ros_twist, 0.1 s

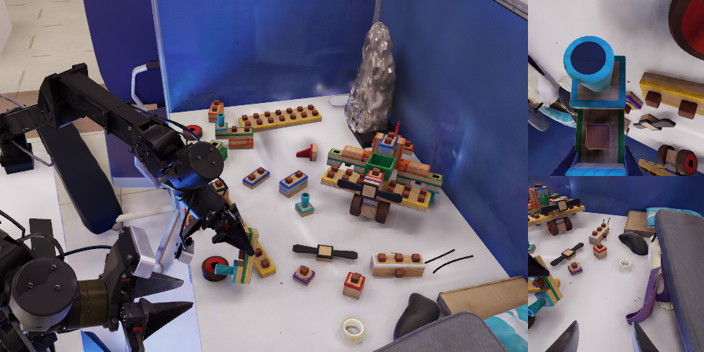R 224 -389 197, 95 0 -32, 1 -100 3, 38. L 379 -253 94, 51 -50 -70, 24 86 -44, 31. Camera 161 -819 740, 31 71 -63, 92 -40 0

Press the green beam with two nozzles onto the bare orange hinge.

right_twist: {linear: {x: 0.000, y: 0.000, z: 0.000}, angular: {x: 0.00, y: 0.00, z: 0.00}}
right_gripper: {position: 0.038}
left_twist: {linear: {x: -0.035, y: -0.062, z: -0.009}, angular: {x: 0.33, y: -0.46, z: -0.41}}
left_gripper: {position: 0.000}
